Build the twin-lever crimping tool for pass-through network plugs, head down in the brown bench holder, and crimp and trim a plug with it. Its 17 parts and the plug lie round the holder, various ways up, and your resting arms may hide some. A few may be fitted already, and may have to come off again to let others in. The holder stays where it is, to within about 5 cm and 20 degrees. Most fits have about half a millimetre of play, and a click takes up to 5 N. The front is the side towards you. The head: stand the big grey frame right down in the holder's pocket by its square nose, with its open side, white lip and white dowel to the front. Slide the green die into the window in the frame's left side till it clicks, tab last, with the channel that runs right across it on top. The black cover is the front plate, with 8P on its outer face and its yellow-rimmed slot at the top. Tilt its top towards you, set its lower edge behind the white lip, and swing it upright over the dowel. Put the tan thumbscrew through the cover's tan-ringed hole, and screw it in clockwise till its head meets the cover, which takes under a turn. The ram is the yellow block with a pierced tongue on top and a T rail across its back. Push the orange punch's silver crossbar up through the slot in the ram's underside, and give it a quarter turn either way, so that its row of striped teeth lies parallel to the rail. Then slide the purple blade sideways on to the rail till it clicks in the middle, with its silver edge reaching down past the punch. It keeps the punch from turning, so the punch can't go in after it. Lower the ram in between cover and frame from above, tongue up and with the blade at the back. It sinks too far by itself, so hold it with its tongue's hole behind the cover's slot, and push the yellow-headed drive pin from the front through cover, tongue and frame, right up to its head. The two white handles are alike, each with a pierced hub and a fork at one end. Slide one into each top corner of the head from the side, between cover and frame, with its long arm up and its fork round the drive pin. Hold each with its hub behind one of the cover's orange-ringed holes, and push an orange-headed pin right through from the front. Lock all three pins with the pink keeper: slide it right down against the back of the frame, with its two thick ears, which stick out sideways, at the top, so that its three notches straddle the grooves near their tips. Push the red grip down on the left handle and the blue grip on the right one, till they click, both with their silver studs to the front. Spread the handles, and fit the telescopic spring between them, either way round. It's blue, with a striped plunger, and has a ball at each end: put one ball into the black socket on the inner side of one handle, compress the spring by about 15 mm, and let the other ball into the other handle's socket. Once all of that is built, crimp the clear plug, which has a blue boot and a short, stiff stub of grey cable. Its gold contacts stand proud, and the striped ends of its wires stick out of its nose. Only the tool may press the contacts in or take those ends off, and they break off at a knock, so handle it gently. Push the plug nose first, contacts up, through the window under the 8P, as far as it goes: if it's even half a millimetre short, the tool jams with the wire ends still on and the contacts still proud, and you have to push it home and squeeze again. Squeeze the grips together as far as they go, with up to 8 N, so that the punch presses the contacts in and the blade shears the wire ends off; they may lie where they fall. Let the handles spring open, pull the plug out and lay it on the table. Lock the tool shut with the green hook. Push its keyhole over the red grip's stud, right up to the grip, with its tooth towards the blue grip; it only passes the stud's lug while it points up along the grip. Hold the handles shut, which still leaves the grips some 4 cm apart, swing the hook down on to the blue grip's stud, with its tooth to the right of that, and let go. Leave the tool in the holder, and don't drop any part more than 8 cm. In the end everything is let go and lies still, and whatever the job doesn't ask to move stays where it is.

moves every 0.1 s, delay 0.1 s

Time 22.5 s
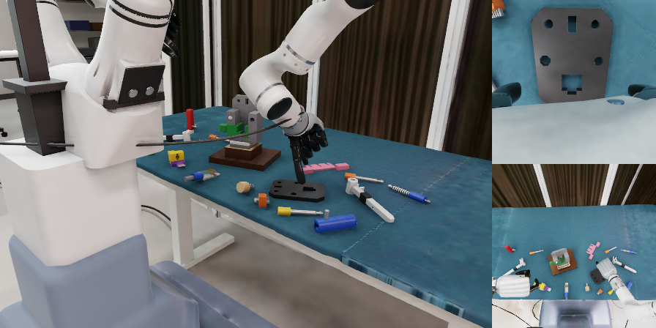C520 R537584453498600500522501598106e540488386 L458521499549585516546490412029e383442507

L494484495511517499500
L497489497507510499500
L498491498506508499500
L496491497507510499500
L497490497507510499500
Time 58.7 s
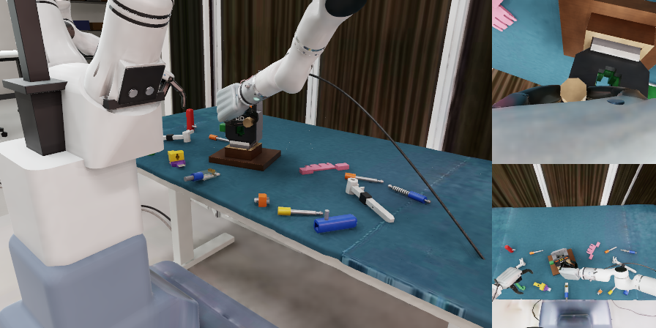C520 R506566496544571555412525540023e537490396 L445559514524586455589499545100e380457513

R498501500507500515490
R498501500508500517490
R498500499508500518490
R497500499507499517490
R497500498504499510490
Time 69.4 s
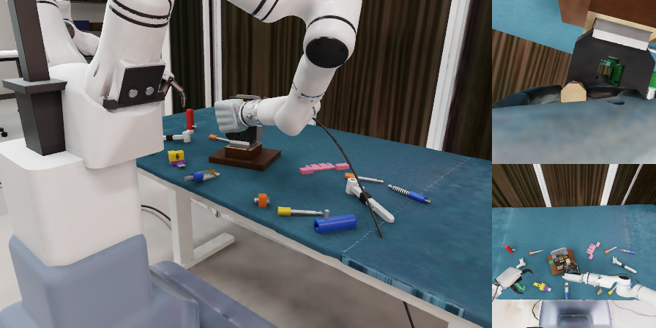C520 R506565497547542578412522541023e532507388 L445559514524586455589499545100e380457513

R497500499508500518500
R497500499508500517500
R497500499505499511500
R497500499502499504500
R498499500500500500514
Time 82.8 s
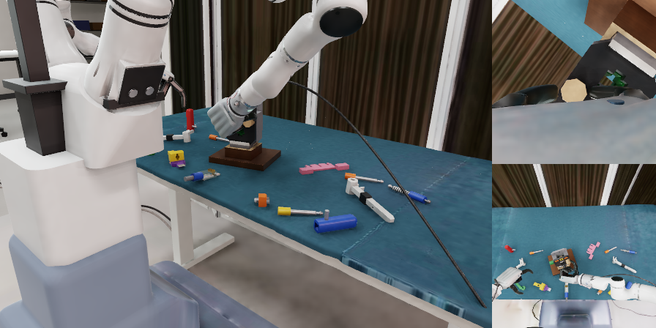C520 R505566496562535570428561533033e537495393 L445559514524586455589499545101e380457513

R501499501493500483500
R501499501493500483500
R500499501493500484500
R498499500493500485500
R498500500493499484500
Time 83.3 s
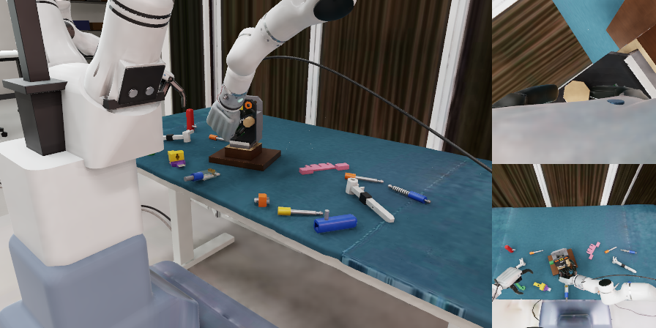C520 R506565497571524566449583524033e534489404 L445559514524586455589499545101e380457513

R498500500492499484500
R498500500492500484500
R497500500493500484500
R498500499493500484500
R499500500492500484500
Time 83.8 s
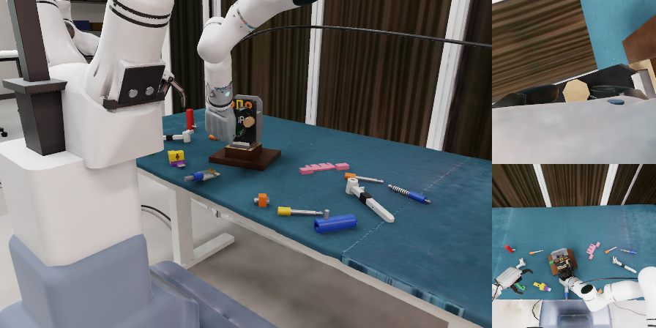C520 R506565497576511564475596512033e525484419 L445559514524586455589499545101e380457513

R499500500492500482500
R498500500495500489500
R497501499498499497500e491495507
hold
hold
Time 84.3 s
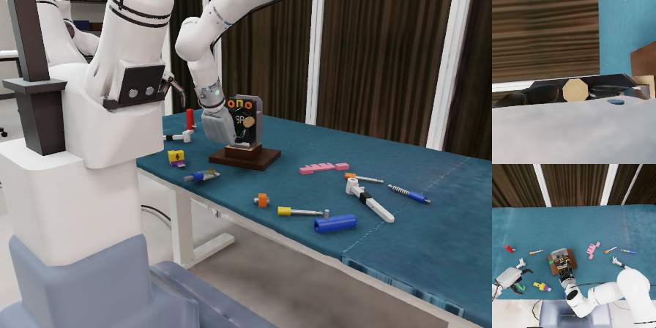C520 R505565497577503564493600504033e516481429 L445559514524586455589499545101e380457513

hold
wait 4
R500500500500500500495
R500500500500500500495
R500500500500500500495
R500500500500500500495
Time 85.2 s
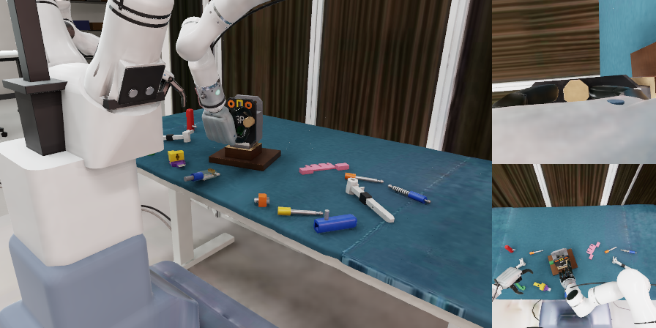C520 R505565497577503564493600504033e516480429 L445559514524586455589499545101e380457513

R500500500500500500495
R500500500500500500495
R500500500500500500495
R500500500500500500495
R500500500500500500495
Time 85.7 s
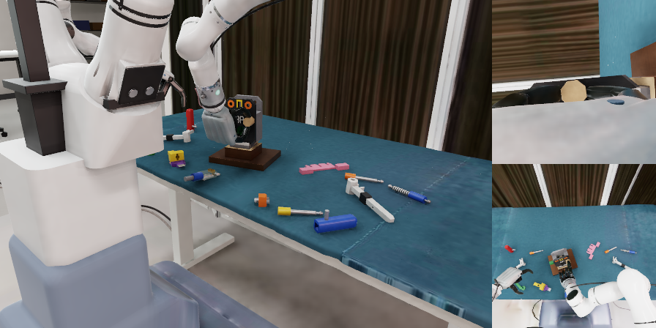C520 R505565497577503564493600504024e516480429 L445559514524586455589499545101e380457513

R500500500500500500495
R500500500500500500495
R500500500500500500495
R500500501503500507507
R501500501506500514500
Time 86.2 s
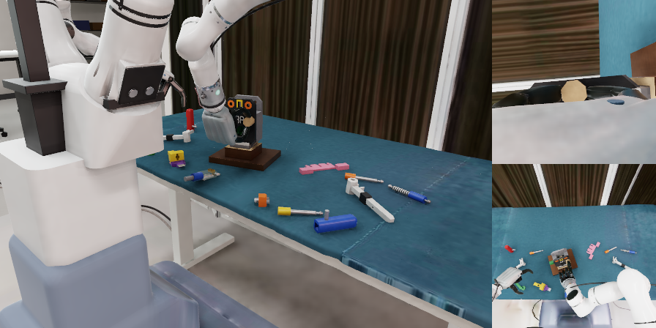C520 R505565497577504564491600504024e517481428 L445559514524586455589499545101e380457513

R501500501507500516500
R500500501507500515500
R500500500507500516500
R500500500508500517500
R500501500507500516500
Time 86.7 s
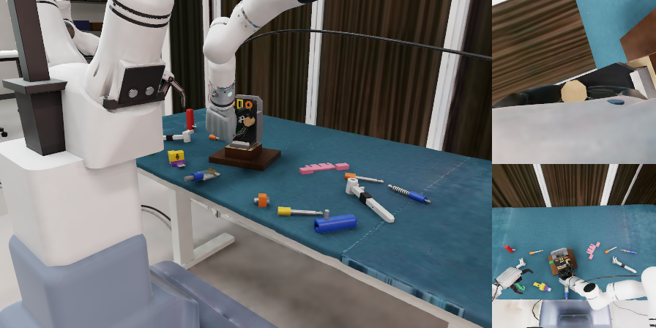C520 R506565497574516565466592516024e529484415 L445559514524586455589499545101e380457513

R499501500507500515500
R499500500507500516500
R499500500508500518500
R499500500508500518500
R498500500507500516500
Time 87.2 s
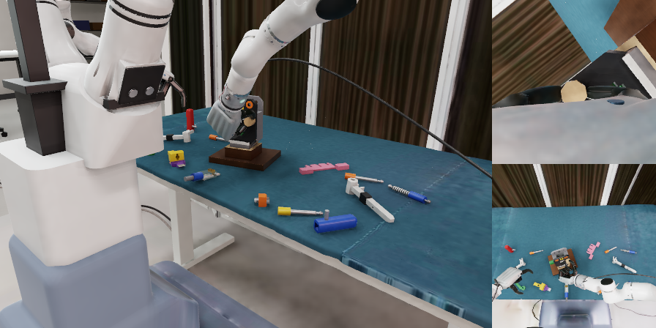C520 R506565497568527568442577527024e536490400 L445559514524586455589499545101e380457513

R498500501507500517500
R497500501508500519500
R496501500508500518500
R496501500507500516500
R496501500507500517500
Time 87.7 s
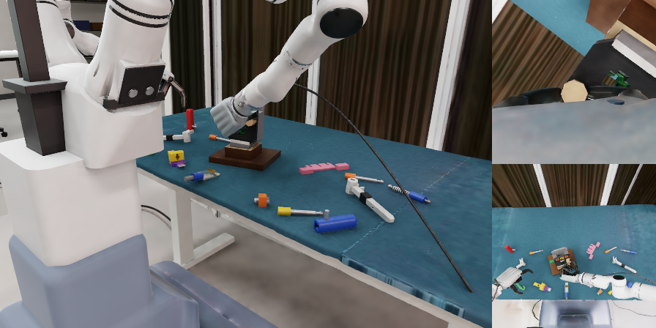C520 R507565497559536572424554536025e537496391 L445559514524586455589499545101e380457513

R496502500507500519500
R496502499504500512500
R496503499501500505500
R497503499500500502514
R497503499
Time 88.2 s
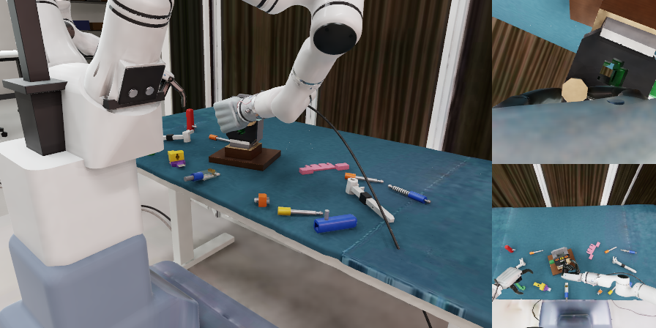C520 R507565497552540575415535540024e535501389 L445559514524586455589499545101e380457513

R497504498499500501495
R498503498499500500495
R499502499
hold
hold
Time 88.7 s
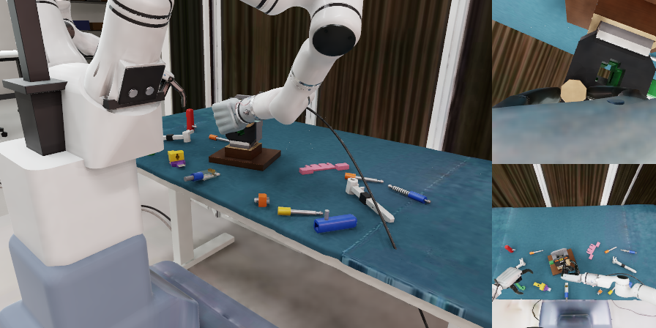C520 R506566497551541575415535539026e535502389 L445559514524586455589499545101e380457513

R501500500500500500516
R500500500500500500516
R500500500500500500509
R500500500500500500505
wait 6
R493494489 L504514497500499500487
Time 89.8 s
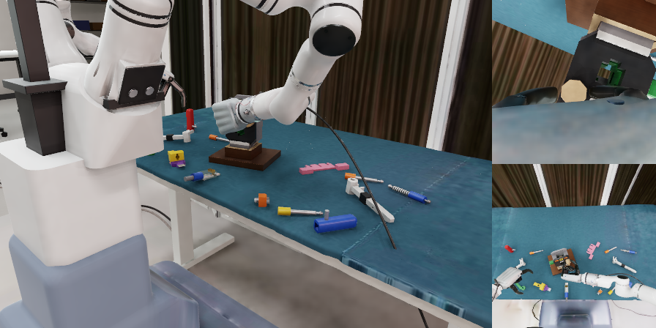C520 R506566497551541575415535539033e535502389 L445559514524586455589499545101e380458514

R485488478 L507528494500499500487
R490490482 L506523492498500500493
R498493487498503503500 L507523493499500500485
R498492488496504505500 L509529494500500500485
R497493492497502505500 L506522492499499500495
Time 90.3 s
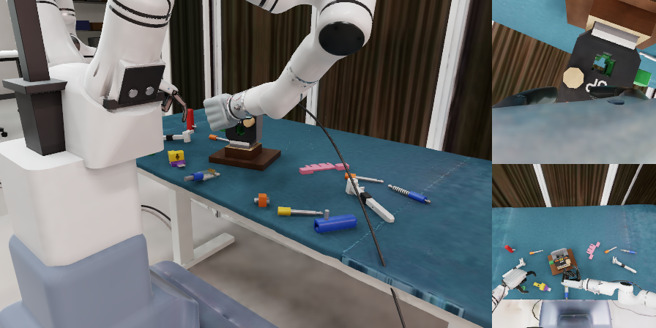C520 R501561489551544574414533540033e536501382 L448570512523587456589499545080e382468516

R503495495495504507500 L507523493499499500486
R505494496492506512500 L509529494499499499485
R502493498495504509500 L506523493
R503493499495504508500 L502509496
R502492497492506513500
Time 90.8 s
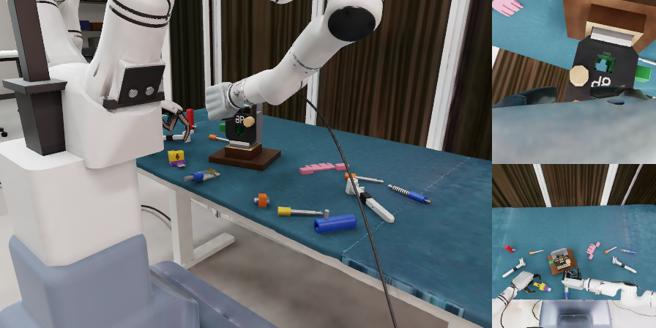C520 R501559487548559565413524543033e538495380 L450581508523586455589500546061e384480517

R504489497491507515500
R504490497491507515500
R504490497491507514500
R503490496491507514500
R504491496491507514500
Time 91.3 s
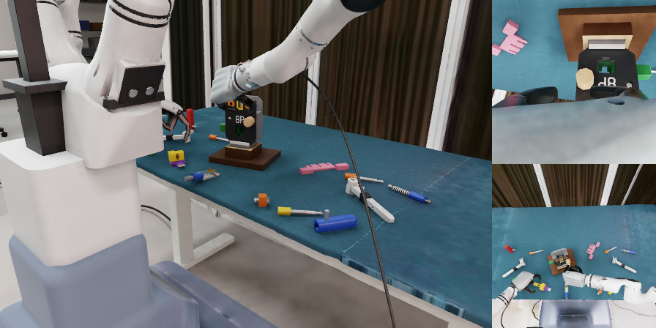C520 R502555485536580547415508552033e541486381 L451581508524586455589499546061e384481517

R504491497491507514500
R503490497491507515500
R503489497491506515500
R504490497491506514500
R506490497491507513500
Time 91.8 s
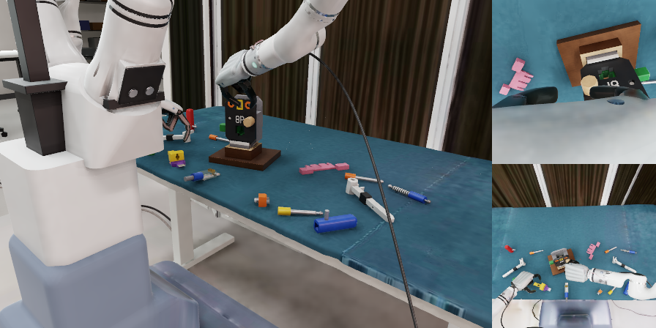C520 R503551482516595528422494563033e541474384 L451581508524586455589499546061e384481517

R505490497491507514500
R506490498492507514500
R505490498492507514500
R505491497491507514500
R505490497491506513500
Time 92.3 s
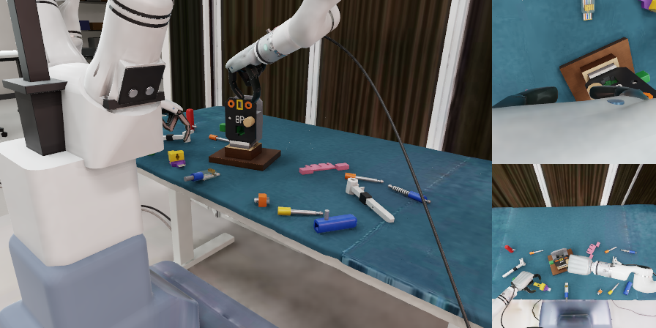C520 R505547480491599510435486574033e540464388 L451581508524586455589499546061e384481517

R505490498492506513500
R505490498492507513500
R505491497491507514500
R505490497491506514500
R505491497492506513500
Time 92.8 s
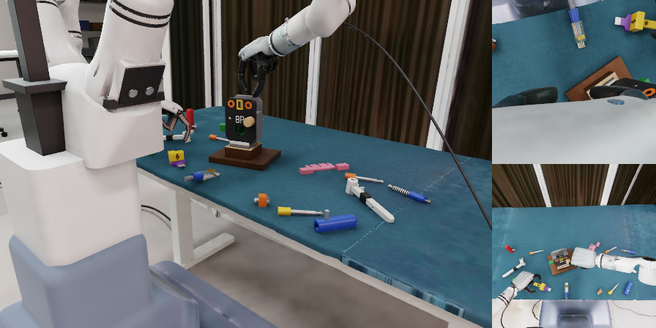C520 R506542477464593496450484585033e538457391 L451581508524586455589499546061e384481517

R504491497492506513500
R504491497491507514500
R505491497491507514500
R505491497492506514500
R504492496492506514500
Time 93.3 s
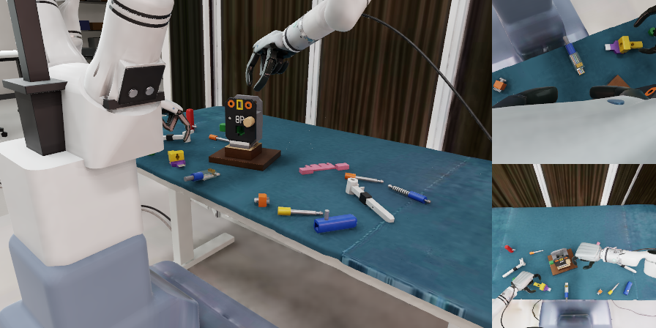C520 R508538475439578488466487593033e536455394 L451581508524586455589499546061e384481517

R502493496491506514500
R503492496491506514500
R503492497491506514500
R503493496491507514500
R503493496491507514500
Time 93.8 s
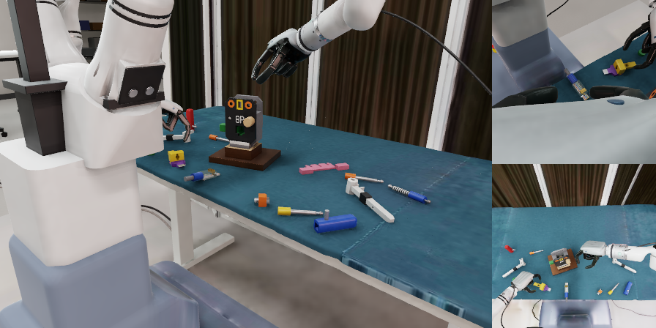C520 R510533473418556486481497598033e536455396 L451581508524586455589499546061e384481517

R503493496492506513500
R502493497493505512500
R501495497495504509500
R502496497495504509500
R503494497493505511500
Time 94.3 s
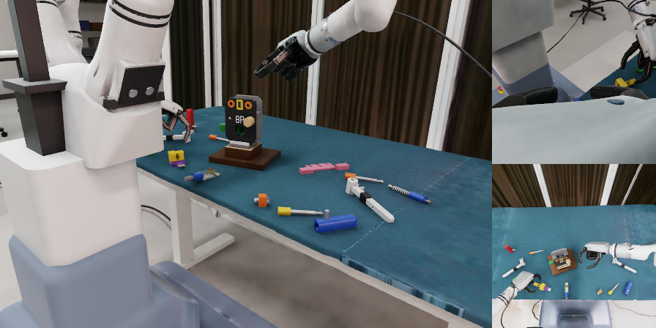C520 R511530472407534489490507599033e536456397 L451581508524586455589499546061e384481517

R503495497494504509500
R501498498497502504500
hold
hold
hold
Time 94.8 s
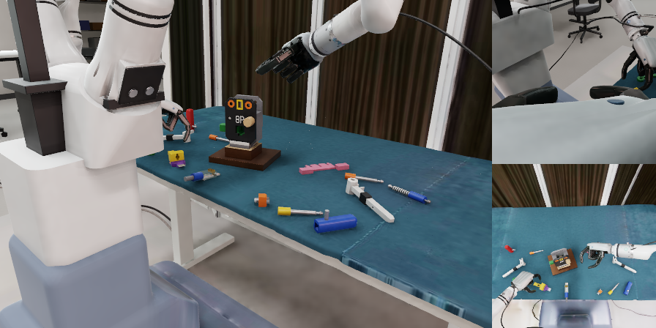C520 R511528471403524491494512599033e536457397 L451581508524586455589499546061e384481517

hold
L502507496
L504514493
L504515491
L504512493
L503508495
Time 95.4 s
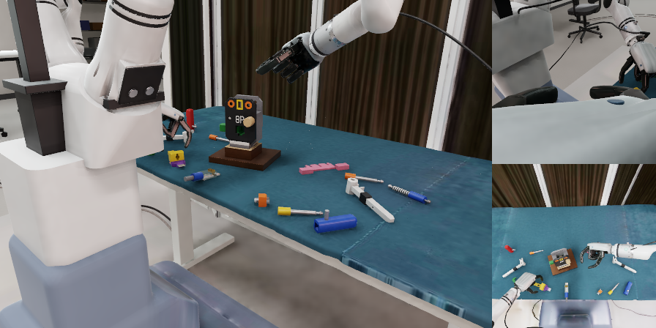C520 R511528471403524491494513599034e536457397 L452586506524586455589499546061e385486516

L502506496
L502506496
L502505497
L502505497
L501506497
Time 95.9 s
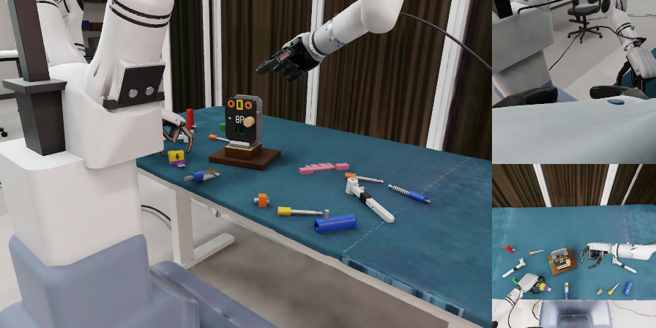C520 R511528471403524491494513599034e536457397 L453589504524586455589499546061e386489516

L501506496
L501504498500500500460
L501501500500500500460
L500500500500500500466
L500500500500500500466
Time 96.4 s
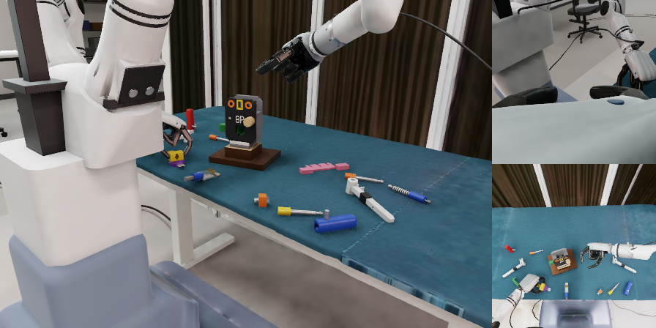C520 R511528471403524491494513599034e536457397 L453591503524586455589499546039e386491515

L500500500500500500466
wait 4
L500487500
L500474500
L503471500502502498490
L504475500505503497490
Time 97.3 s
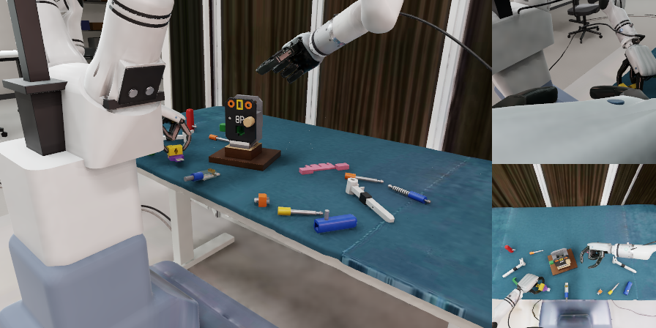C520 R511528471403524491494513599034e536457397 L453585503524586455589499545039e385487516

L507480496509506495490
L510483493511509492490
L510485491512510491490
L508488491513510492490
L509487492513509491490
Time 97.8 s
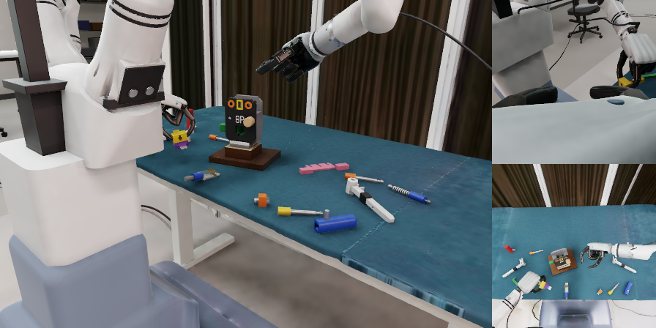C520 R511528471403524491494513599034e536457397 L457576501529591469593481531039e384486516

L509487492512509491490
L509488491512510491490
L509488492513510492490
L509488492513510492490
L510487491513510491490
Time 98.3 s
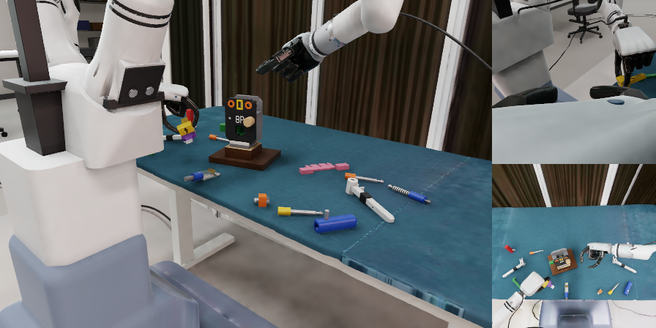C520 R511528471403524491494513599034e536457397 L463569498539591485592462508039e383490515

L510487491513510491490
L509487491513510491490
L509487492513510491490
L510487491513511491490
L511487491514511491490
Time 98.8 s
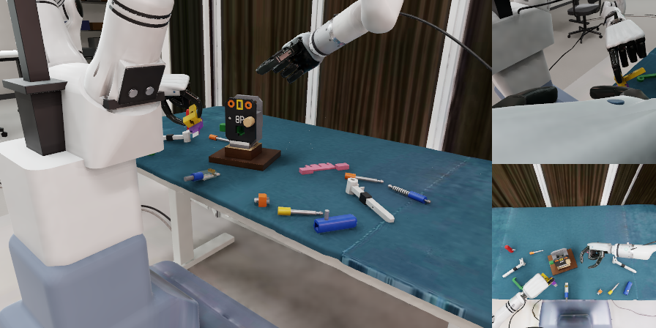C520 R511528471403524491494513599034e536457397 L467562494552586498584449481039e385493515

L511487491514510491490
L511486491513510491490
L511486492513510491490
L511486492514511491490
L511486491513511491490
